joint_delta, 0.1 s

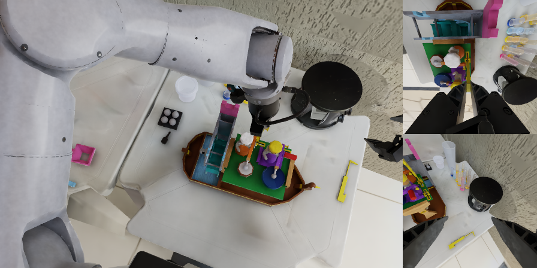R joints 7 -16 -21 -89 52 21 40, 498 -302 290, 45 42 -79, 81 -56 16, 82. L joints -25 -78 42 -85 99 -34 36, 427 -46 270, 0 -26 -97, 100 0 0, 6. Camera 100 12 897, 37 13 -92, 34 -94 0

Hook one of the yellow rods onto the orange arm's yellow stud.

R500500500500500500500501 L499494507510525525528494
